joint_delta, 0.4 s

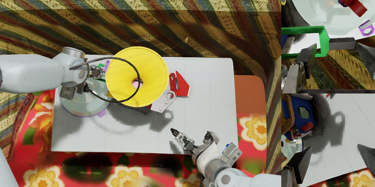R joints -5 23 -94 123 133 31 6, 315 -119 100, 55 47 -69, -33 -64 -69, 72. L joints -44 -60 122 -96 41 -10 23, 526 201 113, 34 -6 -94, 23 97 2, 61. Camera 117 -5 1316, 27 2 -96, 7 -100 0

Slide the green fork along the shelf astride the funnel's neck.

R500500500500500500500499 L520577531443623663452499
